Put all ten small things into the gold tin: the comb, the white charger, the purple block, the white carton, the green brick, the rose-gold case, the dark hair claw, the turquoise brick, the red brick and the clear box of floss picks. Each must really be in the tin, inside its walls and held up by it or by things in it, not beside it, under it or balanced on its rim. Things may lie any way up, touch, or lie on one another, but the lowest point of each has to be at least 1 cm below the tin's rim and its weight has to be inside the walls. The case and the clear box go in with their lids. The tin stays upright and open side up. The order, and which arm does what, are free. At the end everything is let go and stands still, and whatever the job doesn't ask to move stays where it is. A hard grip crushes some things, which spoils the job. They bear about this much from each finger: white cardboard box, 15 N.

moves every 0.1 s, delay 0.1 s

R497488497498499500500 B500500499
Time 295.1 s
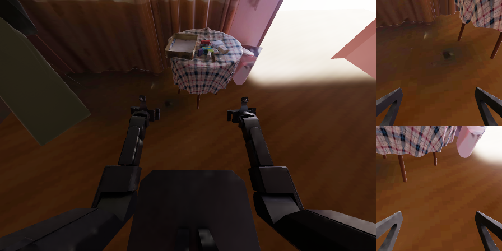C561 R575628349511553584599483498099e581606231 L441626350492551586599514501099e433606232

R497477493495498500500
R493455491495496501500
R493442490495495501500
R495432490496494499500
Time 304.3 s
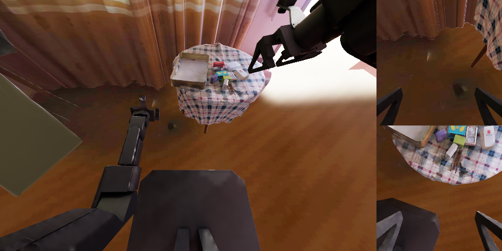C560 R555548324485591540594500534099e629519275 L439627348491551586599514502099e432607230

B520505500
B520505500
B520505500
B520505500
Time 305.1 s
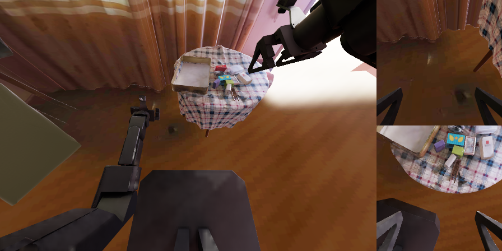C560 R558548326485591540594500534099e631519277 L442627351492551586599514501099e434607233

B520505500
B520505500
B520505500
B520505500
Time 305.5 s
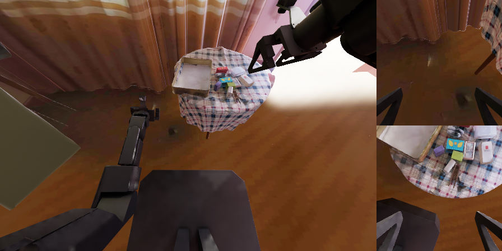C560 R556551326486591540594500533099e630522277 L440630352492551586599514501099e432610234

B521505500
B521505500
B521505500
B520505500
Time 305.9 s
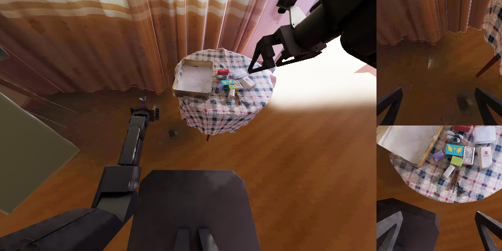C560 R557546328485591540594500534099e631517279 L441625353491551586599514502099e434605234

B520505500
B520505500
B520505500
B520505500
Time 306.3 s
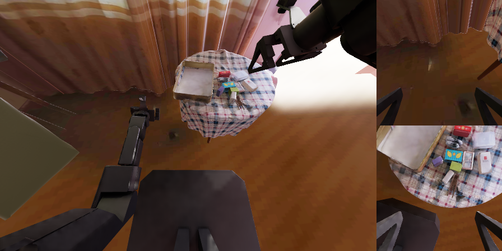C560 R557547328485591540594500534099e631518278 L441627353492551586599514501099e434606235

B520505500
B520505500
B520505500
B520505500
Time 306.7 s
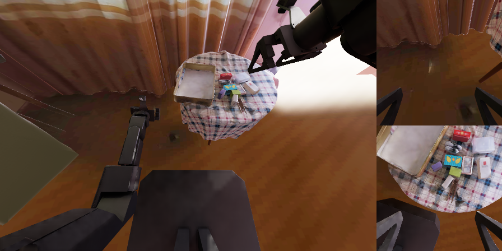C560 R561547329486591540595500533099e634518279 L445627356493551586599514500099e436606238

B520505500
B520505500
B520505500
B520505500
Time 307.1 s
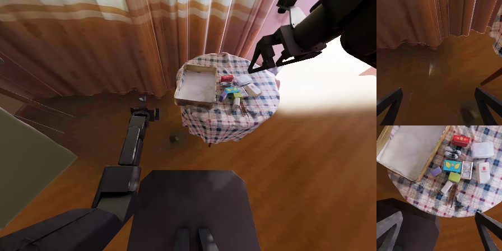C561 R556546325485591540594500534099e630517276 L440625350491551586599514502099e433605231

B520505500
B520505500
B520505500
B520505500
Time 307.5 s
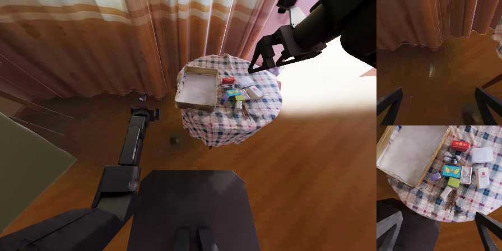C560 R558548327486591540594500533099e632519277 L443627353492551586599514501099e434607235

B521505500
B521505500
B521505500
B520505500
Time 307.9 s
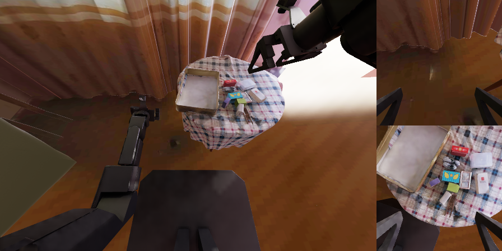C560 R555547330486591540594500534099e629518281 L440626355492551586599514501099e432606237

B520505500
B520505500
B520505500
B520505500
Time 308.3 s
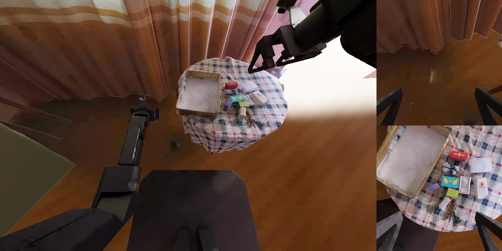C560 R556548330485591540594500535099e631519282 L440627353491551586599514503099e434607235

B520505500
B520505500
B520505500
B520505500
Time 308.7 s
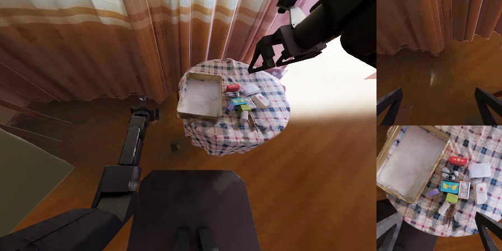C560 R557546328485591540594500535099e631517279 L441626352491551586599514502099e434605234

B520505500
B520505500
B520505499
B515503500
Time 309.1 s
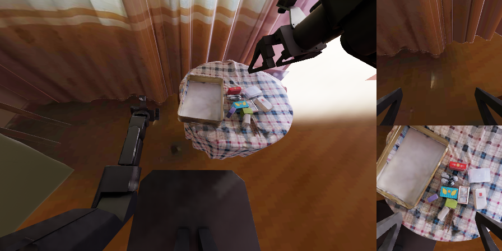C561 R550548327486591540594500534099e623519277 L434627352492551586599514501099e426607234

B511502500
B506501500
hold
hold
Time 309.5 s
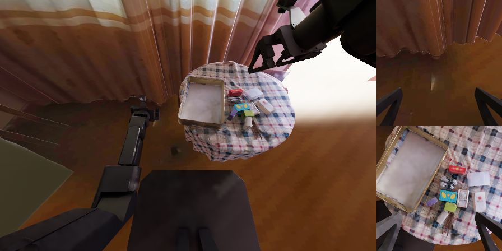C560 R557546327486591540594500533099e631518277 L442626354493551586599514500099e433605235

hold
R507508498499503500500
R513516496498506499500
R519527492497507499469
R519531491497508499469e510497486
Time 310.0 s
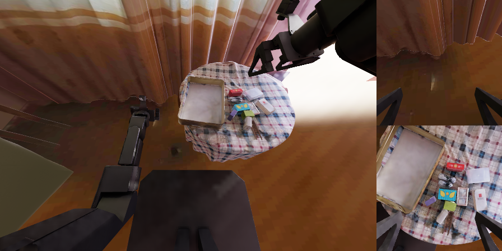C560 R560550327488591539596501528093e631519276 L442626354493551586599514500099e433605235

R517528492497507499482e507492489
R514526493498505497500
R513523497500506499500
R511529494498506499500
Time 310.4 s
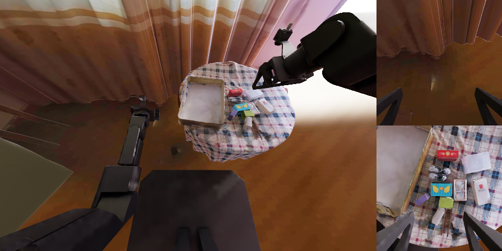C560 R566563325492592538598501518067e633520273 L442626354493551586599514500099e433605235

R512536492496507499500e502507497
R509532495497505499500e500505499
R510528495497505498500
R508521497498504499500
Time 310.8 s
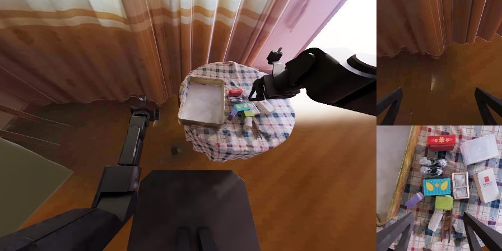C560 R568576323496594535599501510067e633523272 L442626354493551586599514500099e433605235

R507518498498503499500
R506515500499503500500
R505514500499503499500
R505511500499503499500
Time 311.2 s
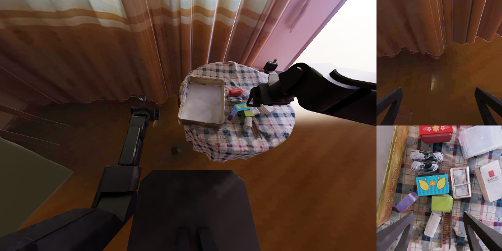C560 R570582322497594533600501507067e633527272 L442626354493551586599514500099e433605235

R503508502
R503509501
R502508501500502500500
R502508501
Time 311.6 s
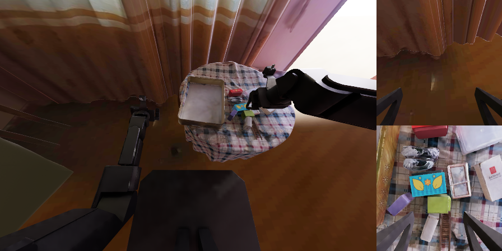C560 R571585322498594533600500505067e633528272 L442626354493551586599514500099e433605235

R501506501
R501503501
R500500502
R500499502
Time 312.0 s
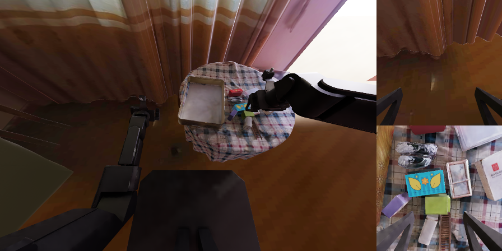C560 R571588321499594533600500504067e633530272 L442626354493551586599514500099e433605235

R500500502
R500499502
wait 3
R499508502
R498514503
R498515501
R497510502
R498508501
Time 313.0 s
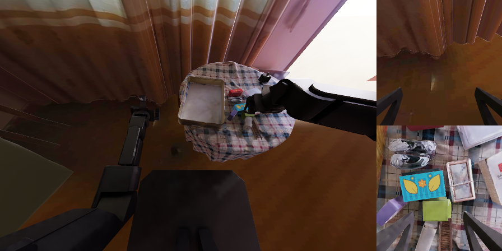C560 R571592322499594533600500504067e633532272 L442626354493551586599514500099e433605235

R498508501
R498508501
R498506501
R498506501
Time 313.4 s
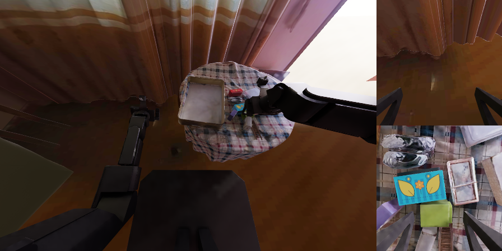C560 R571596322499594533600500504067e632534272 L442626354493551586599514500099e433605235

R497506501
R498503501
R498500500
R498499501
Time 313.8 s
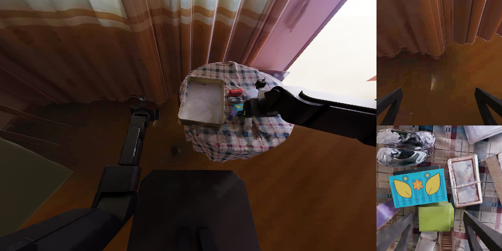C560 R571598322499595533600500504067e632535272 L442626354493551586599514500099e433605235

R498499501
R498498501
R498499501
R498499501
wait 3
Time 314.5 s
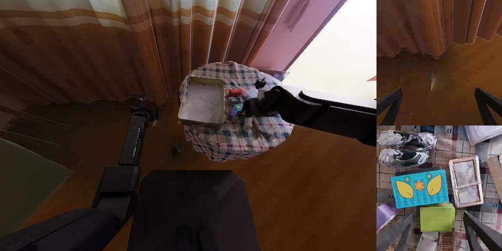C560 R571598322499594533600500504067e632535272 L442626354493551586599514500099e433605235

hold
R500499500499501500463
R500499500499501500463
R500499501500500500477
R500499501500500500490
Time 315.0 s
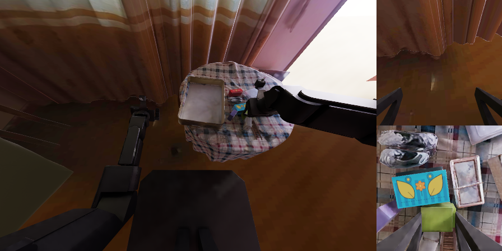C560 R570598322499595533600500504042e632535272 L442626354493551586599514500099e433605235

R501499500500500500490
R501499500500500500490
R503489500
R505479501
R502460504
R501445505
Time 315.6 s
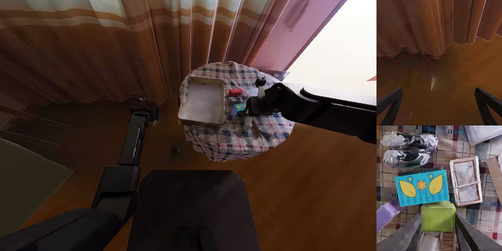C560 R571592322499595530600500503042e631532274 L442626354493551586599514500099e433605235

R489456514503499500490
R480475519
R471487522
R479492517
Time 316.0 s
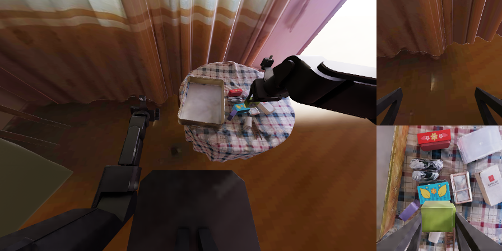C560 R566580327498595532600501503042e629526278 L442626354493551586599514500099e433605235

R482494519
R480499521500500499490
R470498527
R479497520
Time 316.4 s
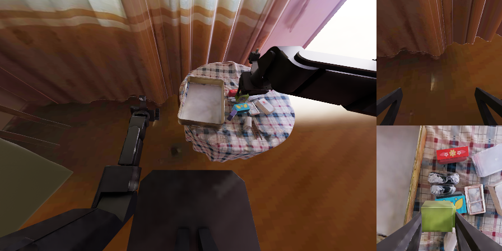C560 R555579336498595531600501505042e620526289 L442626354493551586599514500099e433605235

R482497520501499499490
R480498522e477490519
R471497527e470490524
R480495520
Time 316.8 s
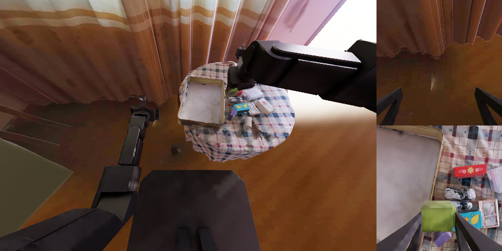C560 R546579344497595531600501506042e611526296 L442626354493551586599514500099e433605235

R482497520
R480498523501500499490
R472497527
R480497519
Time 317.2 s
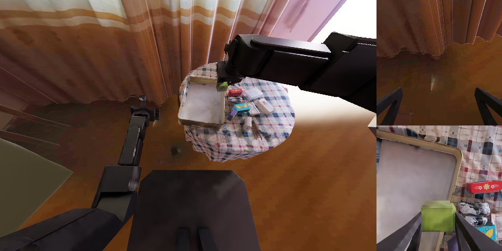C560 R538579351497595531600501506042e603525302 L442626354493551586599514500099e433605235

R483497520
R480497524501500499490
R471496528
R479495520
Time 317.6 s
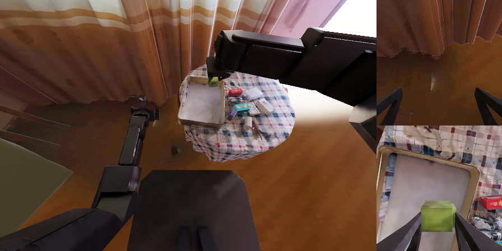C560 R527579360497595532600500508042e591525307 L442626354493551586599514500099e433605235

R483497520501500499490
R481499524
R473500528
R479499519
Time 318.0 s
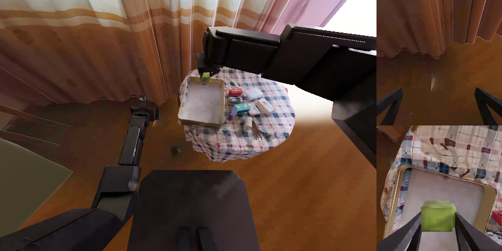C560 R518581368497595532600500509042e581525311 L442626354493551586599514500099e433605235

R488508515
R493517514501500500490
R493523511
R494520502
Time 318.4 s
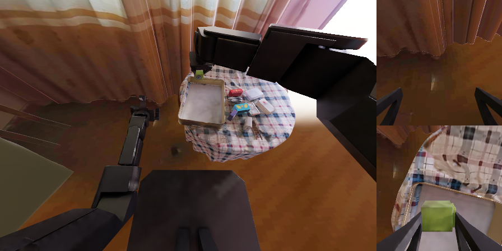C560 R514584374498594535600499509042e574527313 L442626354493551586599514500099e433605235

R497518499
R501515500
R500518498
R498517496
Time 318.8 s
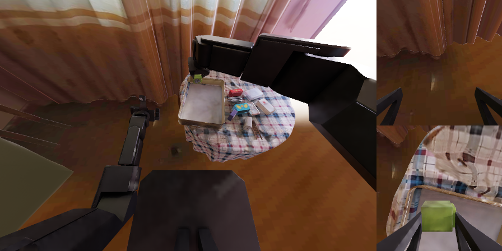C560 R514589374498594534600499508042e572530313 L442626354493551586599514500099e433605235

R498513497
R498510498
R498510498
R498511498
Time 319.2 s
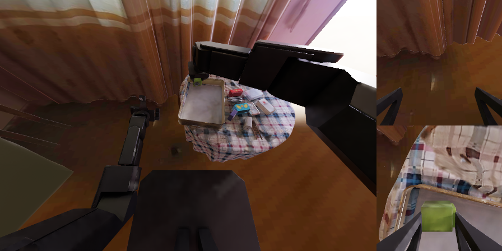C560 R514593374498594533600499508042e571532313 L442626354493551586599514500099e433605235

R498512497
R498509498
R498506498
R498503498
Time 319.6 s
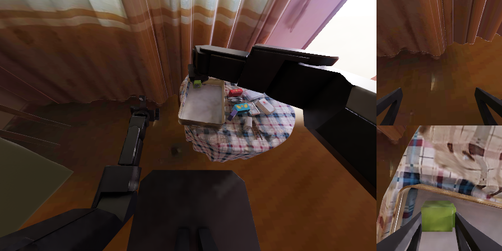C560 R514595374498594533600500508042e571534312 L442626354493551586599514500099e433605235

R498502498
R498502498
R498502498
R498502498
hold
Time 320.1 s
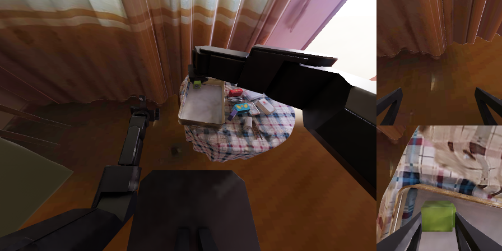C560 R514596374498594533600500508042e571534312 L442626354493551586599514500099e433605235

hold
hold
hold
R500499500500499500514
R500499500500499500509
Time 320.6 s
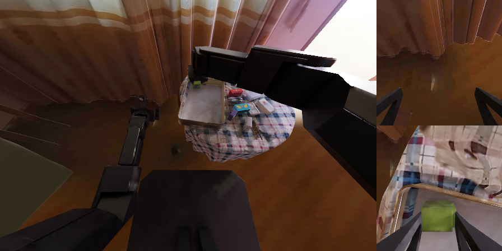C560 R513596373497594533600500509044e571534312 L442626354493551586599514500099e433605235

R502500501500500500506
R502499501
R501500500
R501500500
R501488501
R502476501
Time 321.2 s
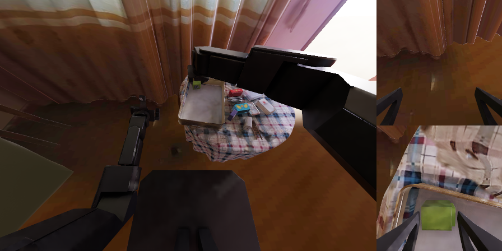C560 R513596373497595532600500509051e571534312 L442626354493551586599514500099e433605235

R513465495500500500500
R524454493501500500500
R538466491501501499500
R541483487500502499500
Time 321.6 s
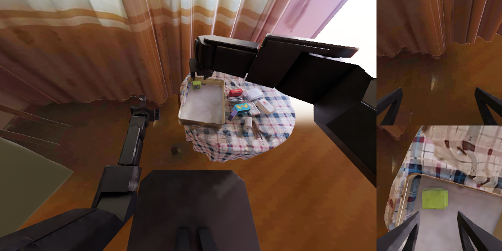C560 R520585369498595531600500508051e578529311 L442626354493551586599514500099e433605235

R536493482498501500500
R523495487
R525496488499500500528
R529497484498500499529
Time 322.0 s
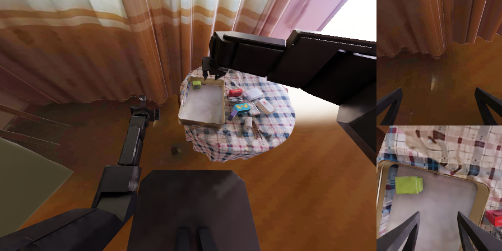C560 R529583364498596529600500508062e591526308 L442626354493551586599514500099e433605235

R539497481498501499517
R529498488
R526499487498501499500
R528499483497500500500
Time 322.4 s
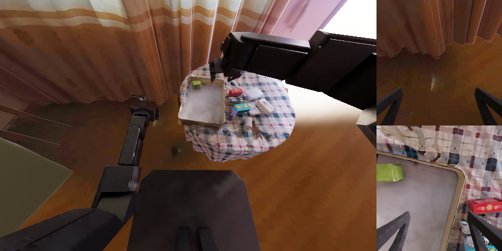C560 R540583359498596527600500506078e600525304 L442626354493551586599514500099e433605235

R538499480497501500500
R532500487e525489486
R524502487e519490488
R521500488499500498500
